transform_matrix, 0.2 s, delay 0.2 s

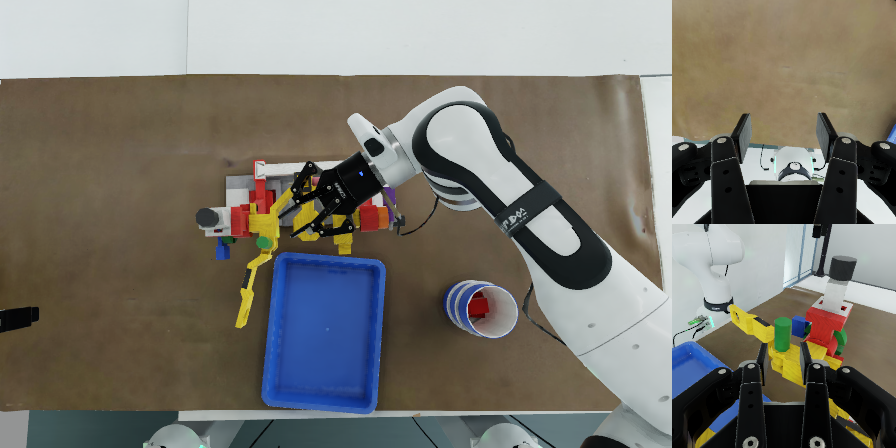R 533 78 249, -50 83 -24, 85 53 6, 33. L 389 484 307, 0 1 -100, 9 -100 -1, 59. Camera 459 2 858, 12 0 -99, -1 -100 0
right matrix: -0.178 0.845 -0.504 0.533 0.170 0.531 0.830 0.078 0.969 0.062 -0.238 0.249; gripper: 0.033
left matrix: 0.996 0.087 0.002 0.389 0.087 -0.996 0.005 0.484 0.003 -0.005 -1.000 0.307; gripper: 0.059

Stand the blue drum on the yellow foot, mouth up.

right matrix: -0.275 0.873 -0.402 0.496 0.527 0.487 0.697 -0.057 0.804 -0.020 -0.594 0.276; gripper: 0.034
